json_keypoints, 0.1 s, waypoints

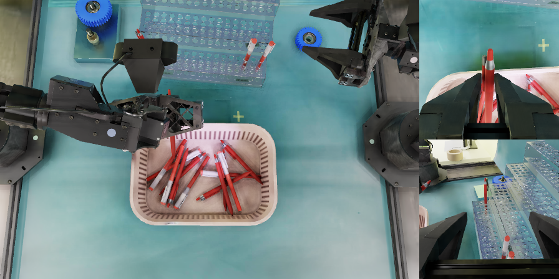R 143 -181 270, 26 96 -12, 96 -26 1, 63. L 31 71 183, 44 -15 -89, -5 -99 14, 11. Camera -161 6 793, 21 -2 -98, 0 -100 2
{"right": {"points": [111.6, -295.9, 284.3, 102.8, -170.1, 269.3, 183.1, -191.9, 270.3]}, "left": {"points": [-21.2, 88.3, 289.8, 30.4, 55.2, 185.5, 31.8, 85.9, 181.1]}}

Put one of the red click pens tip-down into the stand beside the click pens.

{"right": {"points": [110.8, -295.9, 284.8, 102.8, -170.0, 269.5, 183.4, -192.7, 269.9]}, "left": {"points": [11.9, 117.2, 281.6, 112.2, 80.4, 226.2, 116.1, 99.9, 223.8]}}
